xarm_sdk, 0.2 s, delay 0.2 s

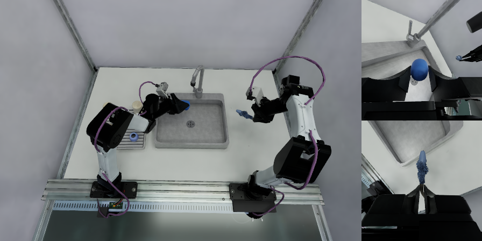R 283 -314 183, 27 49 -83, 87 -49 -1, 11. L 398 3 119, 65 -75 -15, -47 -55 68, 48. Camera -169 15 931, 50 0 -86, 1 -100 1
right.set_servo_cartesian([283.1, -314.0, 182.8, -179.5, -34.1, 60.6])
right.set_gripper_position(103)
left.set_servo_cartesian([398.2, 3.4, 118.7, 102.5, -45.4, 32.0])
left.set_gripper_position(450)

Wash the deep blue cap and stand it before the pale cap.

right.set_gripper_position(0)
left.set_servo_cartesian([292.7, 105.2, 104.2, 135.9, -49.1, 25.4])
left.set_gripper_position(26)
